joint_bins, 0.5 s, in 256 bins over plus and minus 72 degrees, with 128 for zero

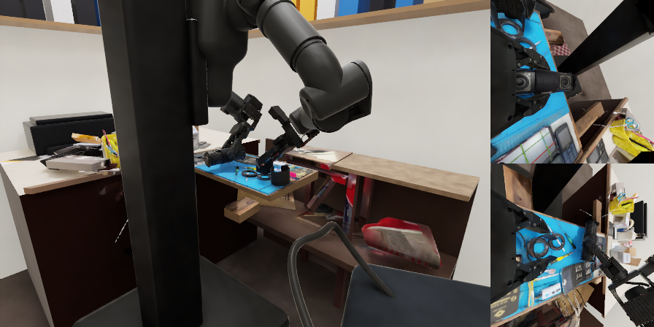R joints 19 -49 26 -128 7 20 52, 205 -59 65, -4 71 -71, 100 6 1, 67. L joints -62 30 -105 -70 -4 -70 -71, 167 132 59, -71 -4 -71, 20 94 -26, 65. Camera -578 -729 388, 68 67 -30, 70 -71 0

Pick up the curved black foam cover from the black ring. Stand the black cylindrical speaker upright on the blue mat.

128 124 123 114 124 138 134 142 150 141 175 120 86 98 157 55
